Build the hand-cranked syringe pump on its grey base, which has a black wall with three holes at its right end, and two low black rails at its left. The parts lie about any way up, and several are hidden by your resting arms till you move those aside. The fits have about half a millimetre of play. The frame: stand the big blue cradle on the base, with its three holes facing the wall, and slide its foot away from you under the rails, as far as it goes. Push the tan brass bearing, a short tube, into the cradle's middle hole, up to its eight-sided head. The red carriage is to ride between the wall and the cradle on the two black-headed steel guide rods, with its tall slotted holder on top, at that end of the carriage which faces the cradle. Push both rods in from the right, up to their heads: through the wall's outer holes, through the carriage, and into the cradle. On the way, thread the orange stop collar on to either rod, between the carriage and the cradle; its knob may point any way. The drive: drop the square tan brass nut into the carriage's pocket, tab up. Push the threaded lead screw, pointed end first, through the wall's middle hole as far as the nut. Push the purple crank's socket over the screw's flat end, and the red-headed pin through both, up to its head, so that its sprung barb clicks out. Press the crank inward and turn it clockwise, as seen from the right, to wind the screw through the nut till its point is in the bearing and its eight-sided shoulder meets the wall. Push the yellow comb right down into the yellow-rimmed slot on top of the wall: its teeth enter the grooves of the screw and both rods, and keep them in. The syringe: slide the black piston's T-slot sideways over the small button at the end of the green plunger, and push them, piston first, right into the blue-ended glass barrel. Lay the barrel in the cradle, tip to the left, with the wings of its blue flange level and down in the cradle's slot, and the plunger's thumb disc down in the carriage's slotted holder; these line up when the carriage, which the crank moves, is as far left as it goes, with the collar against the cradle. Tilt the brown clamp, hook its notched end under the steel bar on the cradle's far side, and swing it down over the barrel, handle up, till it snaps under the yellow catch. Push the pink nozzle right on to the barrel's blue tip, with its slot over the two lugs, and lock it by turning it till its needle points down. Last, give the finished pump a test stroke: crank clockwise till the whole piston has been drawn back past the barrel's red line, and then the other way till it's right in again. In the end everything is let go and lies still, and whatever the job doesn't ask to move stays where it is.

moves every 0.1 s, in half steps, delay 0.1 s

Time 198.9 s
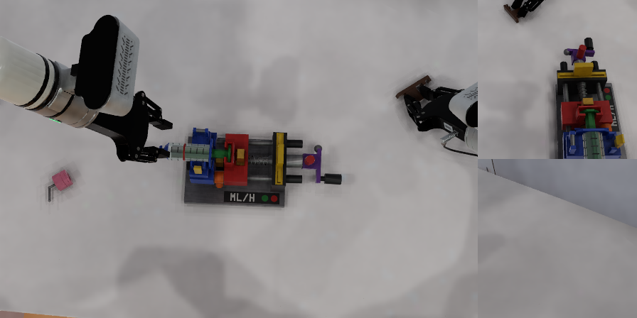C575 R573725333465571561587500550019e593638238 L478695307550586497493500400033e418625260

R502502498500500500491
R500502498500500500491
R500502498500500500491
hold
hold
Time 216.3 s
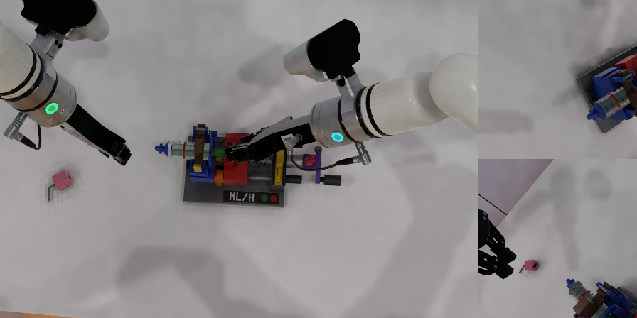C575 R503696304433574502562554557029e585625256 L458691299527595485576469442024e414619261

L386522477517540493508
L390538479528534494512
L396550482536528493509
L408566481540516493508
L418574485542506495500
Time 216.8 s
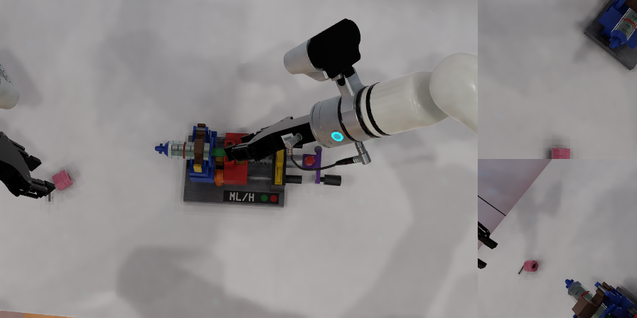C575 R503696304433574502562554557029e585625256 L432702295531595502551485416039e398623243

L441564487534502495500
L459548489524500496500
L484522497514500497500
L498506498
L504496506
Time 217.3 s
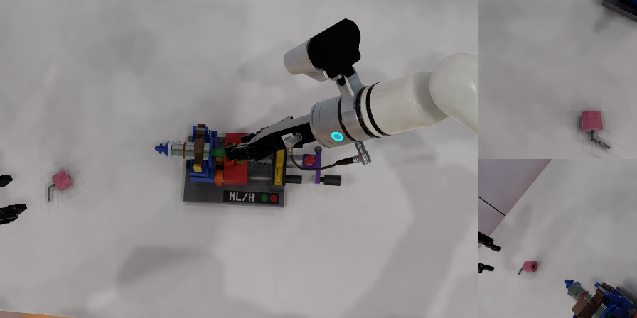C575 R503696304433574502562554557029e585625256 L422712292533593519550500413041e394629224

L502496504
L502496504
L502496504
L502498502
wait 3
L517508511
L534518519
L553528530500500500495
